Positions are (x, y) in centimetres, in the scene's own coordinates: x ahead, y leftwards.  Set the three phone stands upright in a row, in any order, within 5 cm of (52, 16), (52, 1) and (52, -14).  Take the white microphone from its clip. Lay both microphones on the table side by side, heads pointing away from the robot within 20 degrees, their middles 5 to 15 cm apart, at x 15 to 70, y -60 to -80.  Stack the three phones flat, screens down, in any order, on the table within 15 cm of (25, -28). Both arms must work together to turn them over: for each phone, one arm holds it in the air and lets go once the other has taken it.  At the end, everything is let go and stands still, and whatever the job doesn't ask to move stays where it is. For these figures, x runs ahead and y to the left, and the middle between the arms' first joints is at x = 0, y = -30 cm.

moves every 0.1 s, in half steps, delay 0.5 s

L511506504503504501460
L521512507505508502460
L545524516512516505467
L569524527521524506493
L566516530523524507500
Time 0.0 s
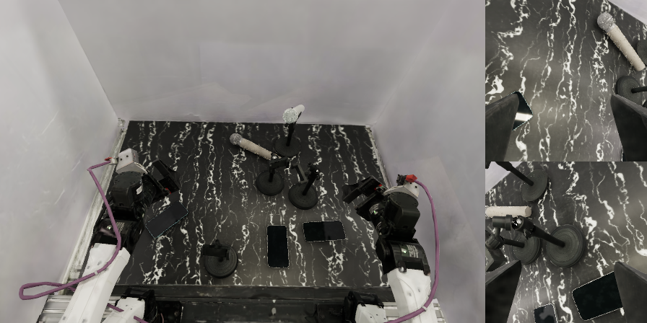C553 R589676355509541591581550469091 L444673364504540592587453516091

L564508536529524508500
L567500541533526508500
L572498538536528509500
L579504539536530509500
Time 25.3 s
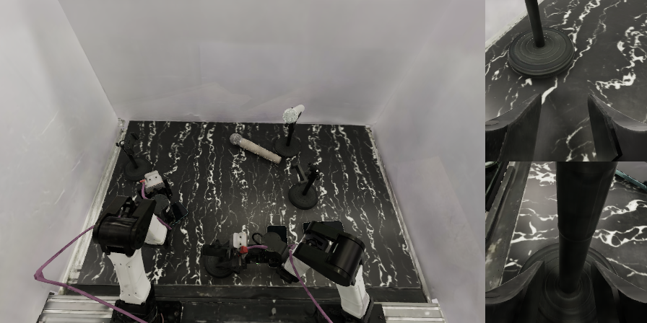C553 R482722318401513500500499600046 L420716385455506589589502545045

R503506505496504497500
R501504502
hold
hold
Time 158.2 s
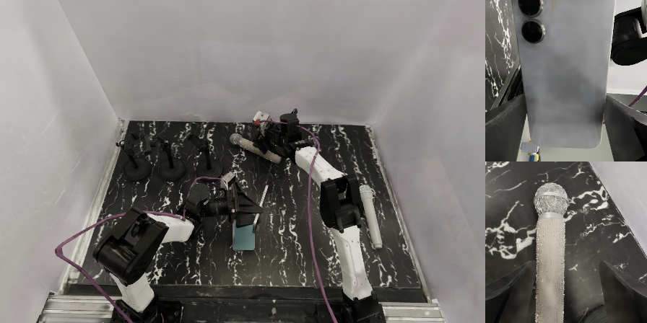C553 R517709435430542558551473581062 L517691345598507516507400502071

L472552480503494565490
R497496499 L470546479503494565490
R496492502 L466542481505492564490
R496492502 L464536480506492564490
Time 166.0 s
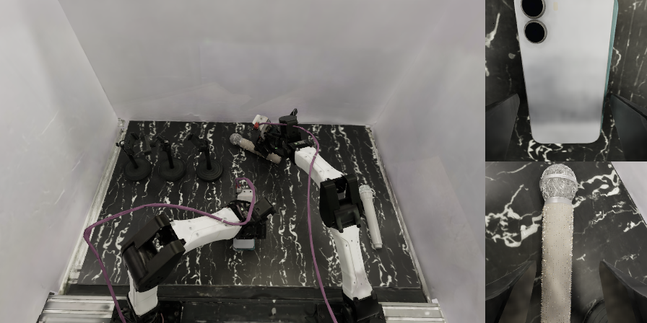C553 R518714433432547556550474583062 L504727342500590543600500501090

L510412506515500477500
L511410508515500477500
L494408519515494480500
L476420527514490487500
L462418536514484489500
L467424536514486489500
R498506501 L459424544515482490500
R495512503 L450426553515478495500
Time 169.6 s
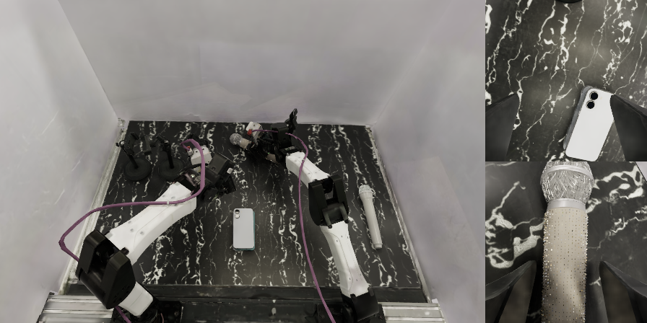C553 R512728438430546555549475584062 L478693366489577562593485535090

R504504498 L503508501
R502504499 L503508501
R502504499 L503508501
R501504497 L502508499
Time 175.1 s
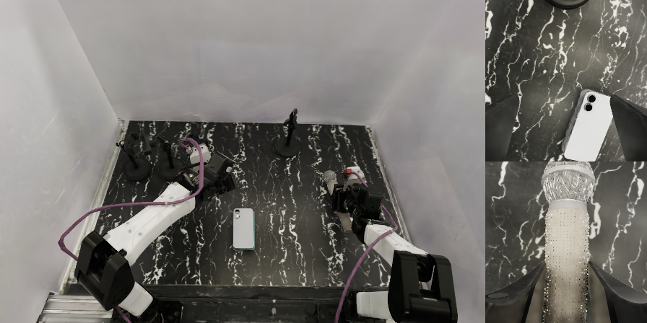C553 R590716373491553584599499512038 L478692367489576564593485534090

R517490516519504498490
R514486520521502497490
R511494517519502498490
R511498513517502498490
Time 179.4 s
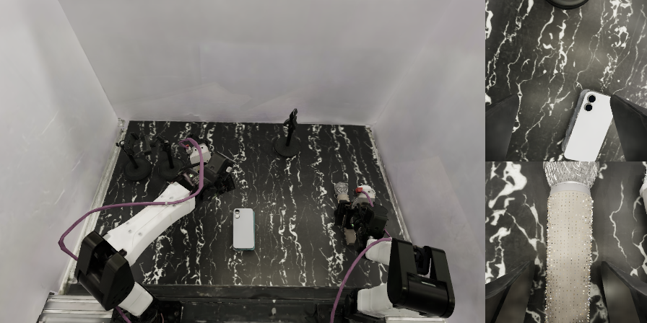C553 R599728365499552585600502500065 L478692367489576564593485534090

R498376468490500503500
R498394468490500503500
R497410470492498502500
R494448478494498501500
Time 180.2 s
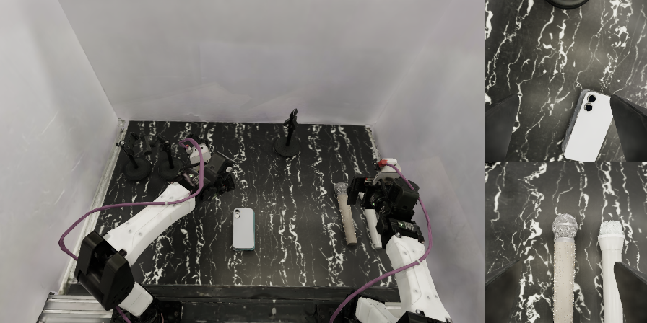C553 R600687366502547588600500498090 L478692367489576564593485534090

R497468504510496497500
R496468506510496497500
R499472507508496498500
R499482507506496499500
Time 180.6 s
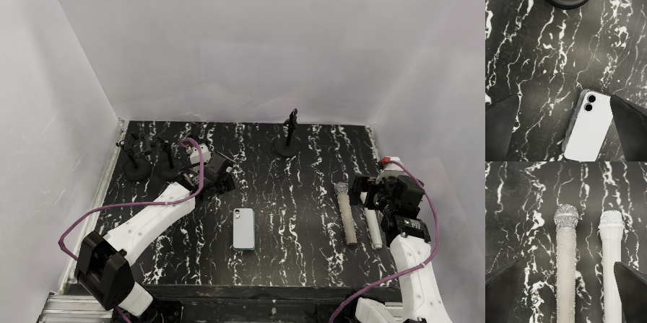C553 R600686364501552585600502497090 L478692367489576564593485534090

R499494503
hold
hold
hold
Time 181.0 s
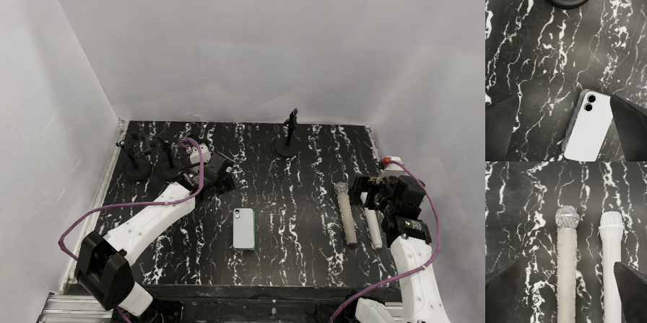C553 R600684363501551586600501498090 L478692367489576564593485534090

hold
hold
hold
hold
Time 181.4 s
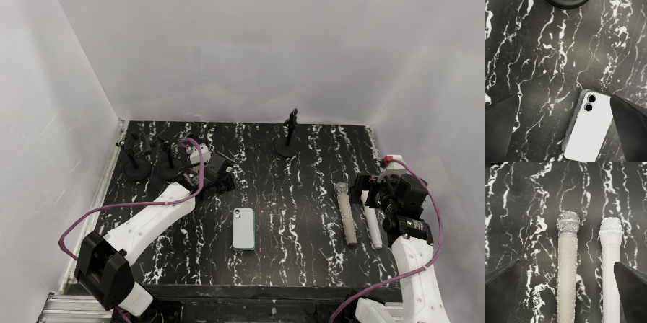C553 R599682364500549587600501500090 L478692367489576564593485534090

hold
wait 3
R500504500
R500504500
R500506500
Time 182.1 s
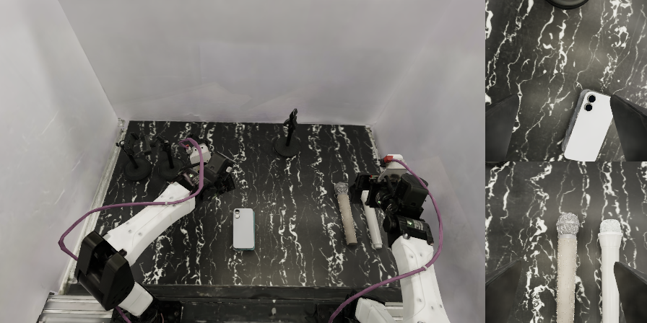C553 R600682364500548587600501500090 L478692367489576564593485534090

done
